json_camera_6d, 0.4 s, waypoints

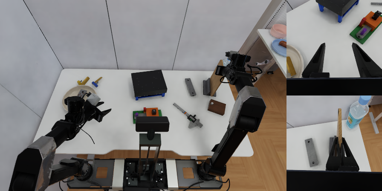R 447 -149 889, 14 -33 93, 98 16 -9, 6. L -193 57 802, 56 -26 78, 75 56 -35, 58. Camera 853, 1 -55 -83
{"right": {"position": [0.447, -0.149, 0.889], "rotation": [0.118, -0.932, -0.344, 0.983, 0.159, -0.092], "gripper": 0.006}, "left": {"position": [-0.193, 0.057, 0.802], "rotation": [0.348, -0.787, -0.510, 0.749, 0.561, -0.353], "gripper": 0.058}}

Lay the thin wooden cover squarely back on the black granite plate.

{"right": {"position": [0.439, -0.162, 0.823], "rotation": [0.160, -0.922, -0.354, 0.981, 0.187, -0.043], "gripper": 0.000}, "left": {"position": [-0.193, 0.057, 0.802], "rotation": [0.348, -0.786, -0.510, 0.749, 0.561, -0.353], "gripper": 0.059}}
